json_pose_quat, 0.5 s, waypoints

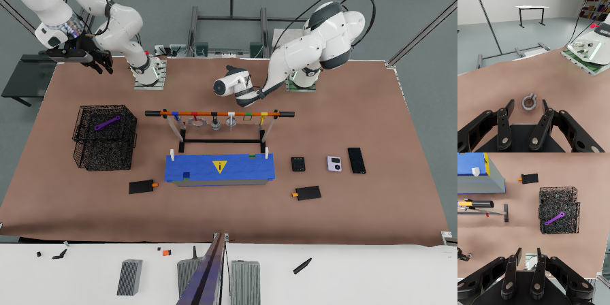R 322 -480 438, 0 0 -100, -1 -100 0, 40. L 82 92 67, -63 33 -70, 46 89 0, 68. Camera 868 27 1050, -31 0 -95, -1 100 0
{"right": {"position": [0.322, -0.480, 0.438], "rotation": [0.000, 1.000, -0.003, -0.002], "gripper": 0.040}, "left": {"position": [0.082, 0.092, 0.067], "rotation": [0.375, -0.218, -0.896, -0.091], "gripper": 0.068}}

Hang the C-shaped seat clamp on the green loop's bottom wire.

{"left": {"position": [0.074, 0.095, 0.037], "rotation": [0.373, -0.208, -0.900, -0.088]}}
